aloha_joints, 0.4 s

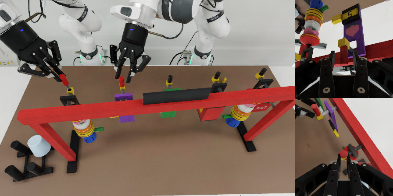R joints -1 17 0 -59 28 90 -61, 670 -285 469, 23 48 -85, 90 -43 0, 16. L joints -61 22 22 -70 3 134 -17, 645 -99 435, 63 -30 -71, 43 90 0, 37. Camera 1047 -42 876, -58 3 -81, 3 100 2
[-1.070, 0.378, 0.384, -1.221, 0.055, 2.337, -0.292, 0.43, -0.025, 0.298, 0.001, -1.026, 0.481, 1.576, -1.058, 0.18]

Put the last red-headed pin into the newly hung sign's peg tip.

[-1.113, 0.163, 0.383, -1.441, 0.168, 2.326, -0.224, 0.88, -0.027, 0.285, 0.002, -1.056, 0.487, 1.589, -1.075, 0.00]
